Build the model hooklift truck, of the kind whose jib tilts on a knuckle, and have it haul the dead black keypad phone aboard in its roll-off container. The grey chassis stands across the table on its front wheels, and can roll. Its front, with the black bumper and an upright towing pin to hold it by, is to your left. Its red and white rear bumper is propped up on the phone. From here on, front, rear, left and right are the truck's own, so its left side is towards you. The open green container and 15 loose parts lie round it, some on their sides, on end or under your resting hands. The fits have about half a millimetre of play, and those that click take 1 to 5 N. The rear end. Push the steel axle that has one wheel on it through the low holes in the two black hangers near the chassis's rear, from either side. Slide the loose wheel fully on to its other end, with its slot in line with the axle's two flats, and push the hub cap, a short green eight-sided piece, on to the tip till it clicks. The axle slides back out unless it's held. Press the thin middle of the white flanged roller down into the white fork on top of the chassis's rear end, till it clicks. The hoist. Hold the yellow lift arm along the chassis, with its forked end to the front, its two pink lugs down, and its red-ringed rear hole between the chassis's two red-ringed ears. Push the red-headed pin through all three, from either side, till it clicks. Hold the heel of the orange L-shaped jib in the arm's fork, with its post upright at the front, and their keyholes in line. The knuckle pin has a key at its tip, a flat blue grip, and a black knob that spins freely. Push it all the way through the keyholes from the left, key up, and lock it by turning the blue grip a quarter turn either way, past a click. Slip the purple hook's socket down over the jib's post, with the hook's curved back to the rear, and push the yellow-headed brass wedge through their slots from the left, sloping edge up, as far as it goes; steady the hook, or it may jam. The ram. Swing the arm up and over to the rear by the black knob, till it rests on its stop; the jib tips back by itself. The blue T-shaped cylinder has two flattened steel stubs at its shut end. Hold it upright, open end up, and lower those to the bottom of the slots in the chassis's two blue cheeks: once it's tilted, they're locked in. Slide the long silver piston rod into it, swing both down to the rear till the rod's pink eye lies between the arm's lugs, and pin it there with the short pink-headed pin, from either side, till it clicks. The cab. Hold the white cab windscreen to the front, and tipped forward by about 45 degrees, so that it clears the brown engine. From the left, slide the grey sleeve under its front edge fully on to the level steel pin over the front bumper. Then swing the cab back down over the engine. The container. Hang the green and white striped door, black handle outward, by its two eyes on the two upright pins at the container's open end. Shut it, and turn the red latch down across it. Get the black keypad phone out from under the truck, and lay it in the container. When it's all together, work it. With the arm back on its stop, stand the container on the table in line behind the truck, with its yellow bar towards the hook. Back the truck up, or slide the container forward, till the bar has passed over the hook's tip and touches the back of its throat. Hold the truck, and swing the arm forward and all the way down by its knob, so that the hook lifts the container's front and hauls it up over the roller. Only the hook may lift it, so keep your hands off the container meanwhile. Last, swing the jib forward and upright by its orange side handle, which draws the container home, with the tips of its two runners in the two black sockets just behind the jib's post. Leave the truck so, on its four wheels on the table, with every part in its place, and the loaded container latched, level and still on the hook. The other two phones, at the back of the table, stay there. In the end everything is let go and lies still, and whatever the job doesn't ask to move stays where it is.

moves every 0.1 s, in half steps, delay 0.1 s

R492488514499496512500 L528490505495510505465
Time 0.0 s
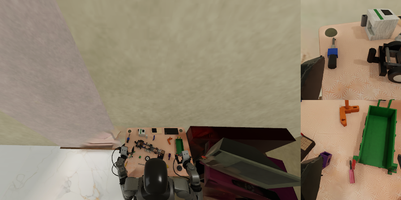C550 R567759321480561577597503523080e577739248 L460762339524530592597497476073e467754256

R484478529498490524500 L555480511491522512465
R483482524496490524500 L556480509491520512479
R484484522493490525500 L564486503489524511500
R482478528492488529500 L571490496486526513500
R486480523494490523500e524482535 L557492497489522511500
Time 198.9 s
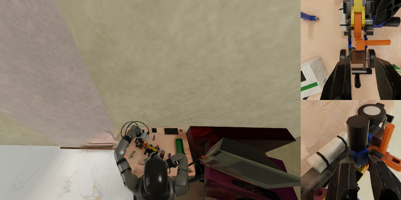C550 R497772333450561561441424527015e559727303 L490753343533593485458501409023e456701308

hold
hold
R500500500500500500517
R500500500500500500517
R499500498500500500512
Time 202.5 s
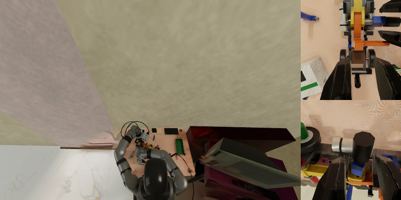C550 R496774330531591527410518541030e523711304 L490753343533593485458501409023e456701308

R499500502500500500486
R500500500500500500486
R500500500500500500492
hold
hold
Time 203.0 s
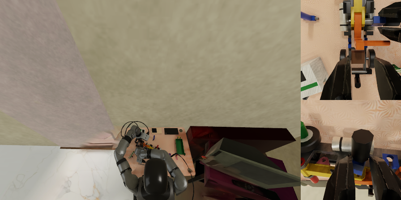C550 R496774330531591527410518541018e525711305 L490753343533593485458501409023e456701308

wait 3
R500500500507500512500
R499500502512500526500
R496502499515500535500
R492500498517498536500
R491500495517496538500
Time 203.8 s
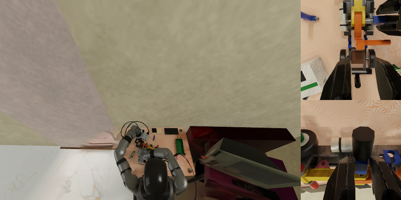C550 R497774331516593534410500543018e530711308 L490753343533593485458501409023e456701308

R488498497517496538500
R488498497517496538500
R488496497519496538500
R488496497519496538500
R488494497519496538500
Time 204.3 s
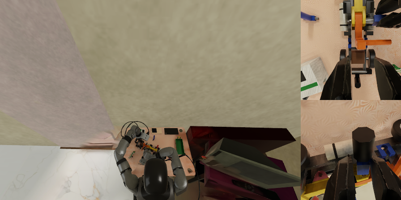C550 R497775331488588547414467540018e541715309 L490753343533593485458501409023e456701308

R488494497517496538500
R488494497518496540500
R488494497518496540500
R488492497519496538500
R490492497517496538500
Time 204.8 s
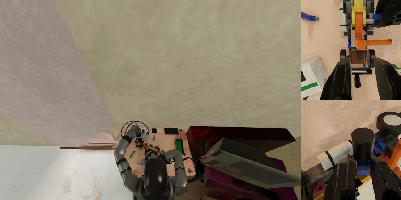C550 R497774331465574557427440534018e550722307 L490753343533593485458501409023e456701308

R491492495517496538500
R491492495512496526500
R491492495507496514500
R491492495503496505500
R491494495
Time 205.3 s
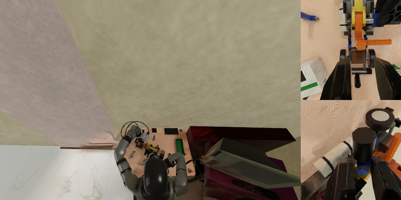C550 R497774331457566561435430529018e555727304 L490753343533593485458501409023e456701308

R491494494
R491494495
R491494495
R493496496
R495498497
